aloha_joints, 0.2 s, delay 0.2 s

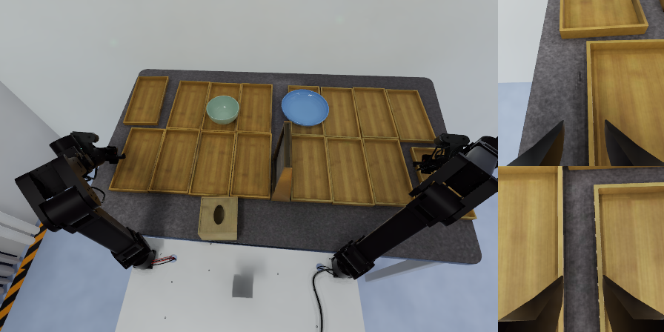R joints -52 112 84 -41 -23 -45, 326 -607 85, 50 -1 -86, -4 -100 -1, 31. L joints 40 91 45 0 30 29, 352 486 77, 76 0 -65, -1 -100 -2, 31. Camera -135 -31 834, 50 3 -86, 4 -100 -1
[0.704, 1.597, 0.793, -0.008, 0.528, 0.509, 0.34, -0.908, 1.952, 1.465, -0.720, -0.405, -0.792, 0.34]

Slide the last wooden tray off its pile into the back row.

[0.546, 1.893, 1.304, -0.332, 0.338, 0.418, 0.35, -1.083, 2.273, 1.990, -1.018, -0.451, -0.979, 0.36]
